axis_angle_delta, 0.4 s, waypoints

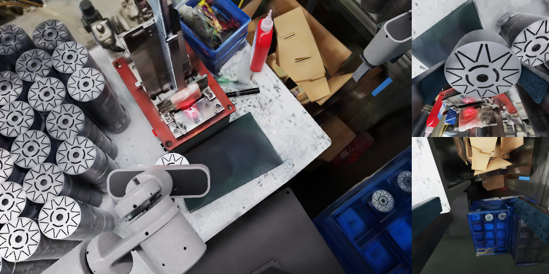R 411 -427 169, 0 1 -100, -3 -100 -1, 94. L 423 99 164, 23 -17 -96, 47 88 -4, 76. Camera 269 106 863, 26 -15 -96, -49 -87 0

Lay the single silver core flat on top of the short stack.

right gripper: 9.4
left position: 2.7 7.7 0.2; rotation: 0.22 0.04 0.97 9.3; gripper: 3.5
